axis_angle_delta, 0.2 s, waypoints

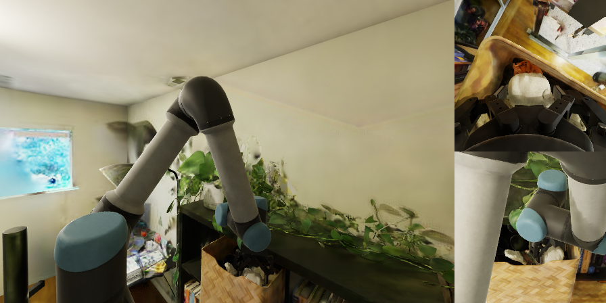R 461 -77 -91, -10 -4 -99, -54 84 2, 85. Camera -78 -440 413, 73 69 -5, 69 -72 3

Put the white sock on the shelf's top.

position: -0.2 0.0 0.0; rotation: 0.17 0.98 0.10 0.5; gripper: 4.5
